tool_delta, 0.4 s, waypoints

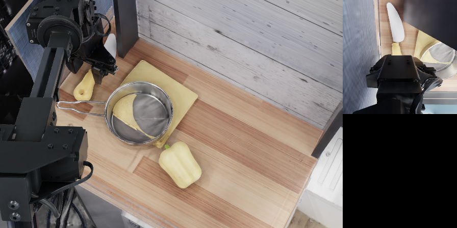R -121 722 403, 0 100 -3, 89 -2 -46, 32. Camera 778, 0 91 42, 100 0 0

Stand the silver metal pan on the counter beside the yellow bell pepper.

R509552493488497573499
